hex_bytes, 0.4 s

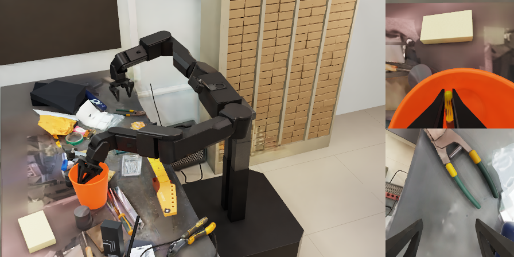R -365 1208 2057, 11 98 -19, -72 -5 -69, 70. L -425 1135 1294, -47 75 -47, -54 18 82, 10. Base. Camera 1267, 0 56 83, 100 0 0

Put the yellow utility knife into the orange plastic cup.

8008008008008008004AC7B481D84F800800800FFF800800800
